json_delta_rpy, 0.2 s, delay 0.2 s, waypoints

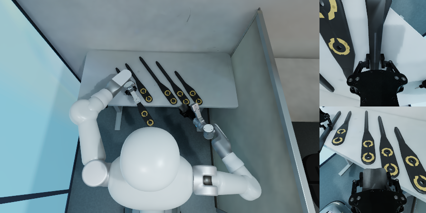R 461 -193 49, 75 50 -43, 56 -83 0, 58. L 577 191 15, 13 -4 -99, -57 81 -11, 25. Camera -4 -19 1202, 38 0 -93, 5 -100 2

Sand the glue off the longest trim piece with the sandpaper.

{"right": {"position": {"x": -26.5, "y": 63.9, "z": 4.9}, "rotation": {"roll": 1.0, "pitch": -1.0, "yaw": 4.5}, "grip": 0.57}, "left": {"position": {"x": 0.0, "y": 0.5, "z": -0.8}, "rotation": {"roll": 0.6, "pitch": 0.3, "yaw": 0.1}, "grip": 0.16}}
